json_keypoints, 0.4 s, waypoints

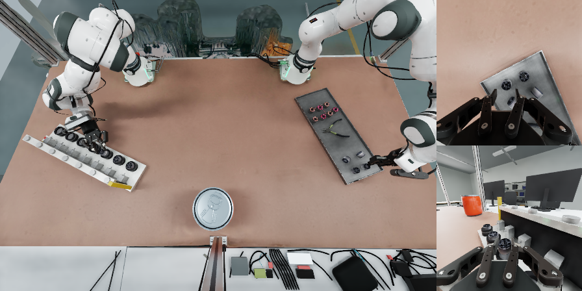R 541 -621 90, 85 47 -23, 49 -87 1, 35. L 616 815 80, -1 0 -100, -14 -99 0, 50. Camera 818 25 943, -33 -2 -94, 0 100 -2
{"right": {"points": [439.0, -677.8, 117.3, 527.6, -596.8, 90.0, 554.7, -645.2, 90.4]}, "left": {"points": [617.1, 815.1, 199.9, 611.3, 780.9, 79.9, 621.3, 849.8, 80.0]}}

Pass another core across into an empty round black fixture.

{"right": {"points": [440.6, -683.2, 112.0, 537.3, -616.8, 84.7, 547.1, -634.2, 84.7]}, "left": {"points": [618.9, 818.6, 198.4, 612.3, 783.6, 78.6, 623.6, 852.7, 78.2]}}
